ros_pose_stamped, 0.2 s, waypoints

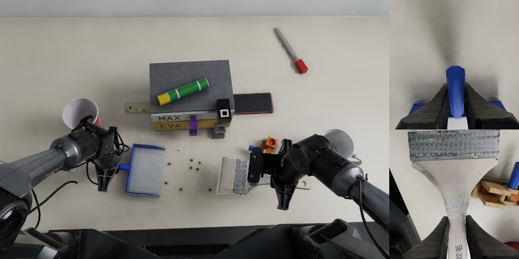R 150 -226 89, -2 3 -100, 98 -20 -2, 21. L 211 195 43, 1 4 -100, 99 -11 1, 17. Camera -3 -2 848, 36 -3 -93, -3 -100 2
right_pose: {position: {x: 0.1497, y: -0.2262, z: 0.0892}, orientation: {x: -0.776, y: -0.631, z: -0.002, w: 0.015}}
right_gripper: {position: 0.0208}
left_pose: {position: {x: 0.2113, y: 0.1951, z: 0.0434}, orientation: {x: -0.744, y: -0.668, z: -0.020, w: 0.012}}
left_gripper: {position: 0.0168}

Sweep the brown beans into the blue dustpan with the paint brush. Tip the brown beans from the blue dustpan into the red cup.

right_pose: {position: {x: 0.1466, y: -0.2233, z: 0.0769}, orientation: {x: -0.773, y: -0.634, z: -0.004, w: 0.008}}
right_gripper: {position: 0.0008}
left_pose: {position: {x: 0.2115, y: 0.1945, z: 0.0440}, orientation: {x: -0.740, y: -0.673, z: -0.020, w: 0.010}}
left_gripper: {position: 0.0000}
